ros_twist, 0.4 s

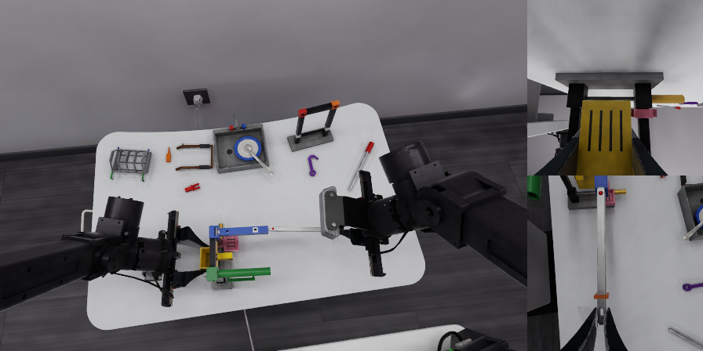R 252 -159 142, 8 52 -85, 99 -13 1, 7. L 242 92 65, -8 -76 -64, 99 -11 0, 40. Camera 135 -7 743, 37 -5 -93, -13 -99 0

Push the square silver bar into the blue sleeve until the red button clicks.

right_twist: {linear: {x: 0.000, y: 0.001, z: 0.000}, angular: {x: 0.00, y: 0.00, z: 0.00}}
right_gripper: {position: 0.000}
left_twist: {linear: {x: -0.001, y: 0.000, z: 0.000}, angular: {x: 0.00, y: 0.00, z: 0.00}}
left_gripper: {position: 0.000}
